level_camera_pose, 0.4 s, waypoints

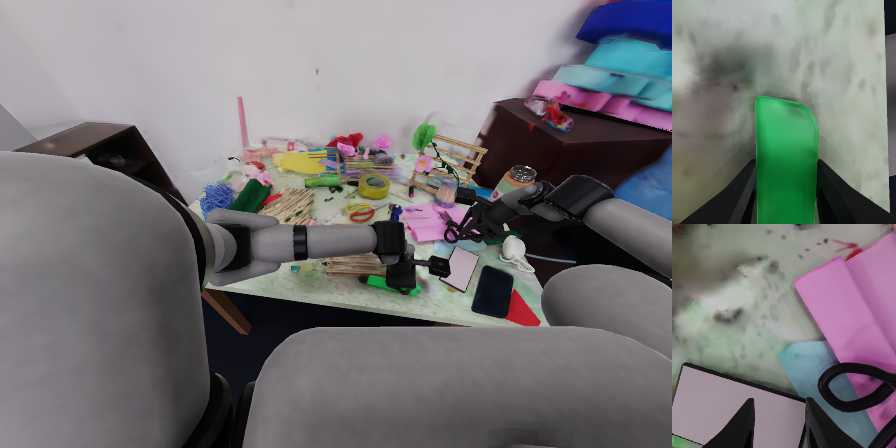R 348 440 389, -41 90 16, 37 0 93, 27. L 187 534 278, 32 94 -11, -25 -3 -97, 32. Base. Camera 553, 0 72 69, 100 0 0
R587610347459590516537500593027 L547634319532594489475497403032 B500500500

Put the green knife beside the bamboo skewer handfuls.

L548632319534594490475499403000
